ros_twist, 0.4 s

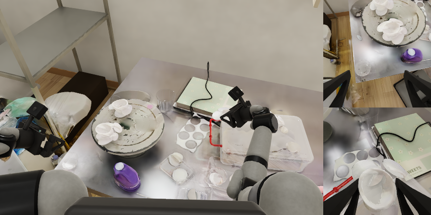R 644 -223 148, 55 56 -62, 71 -70 0, 57. L 413 385 270, 62 -35 -71, -50 -87 -1, 88. Camera -92 -7 906, 71 5 -70, 4 -100 -3

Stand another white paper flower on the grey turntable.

right_twist: {linear: {x: 0.000, y: -0.003, z: 0.059}, angular: {x: 0.00, y: 0.00, z: 0.00}}
right_gripper: {position: 0.052}
left_twist: {linear: {x: 0.000, y: 0.000, z: 0.000}, angular: {x: 0.00, y: 0.00, z: 0.00}}
left_gripper: {position: 0.090}
